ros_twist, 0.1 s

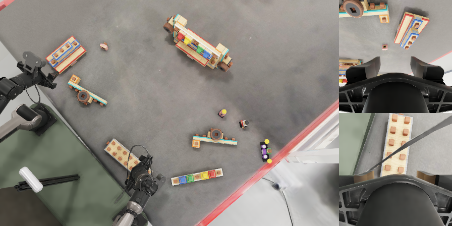R 183 -156 91, -3 42 -91, 96 27 9, 80. L 194 354 215, 58 17 -79, -26 97 1, 65. Camera 304 -226 1498, 10 10 -99, 74 -68 0

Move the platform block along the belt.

right_twist: {linear: {x: 0.001, y: 0.059, z: -0.005}, angular: {x: 0.15, y: 0.17, z: -0.17}}
right_gripper: {position: 0.081}
left_twist: {linear: {x: 0.000, y: 0.000, z: 0.000}, angular: {x: 0.00, y: 0.00, z: 0.00}}
left_gripper: {position: 0.065}
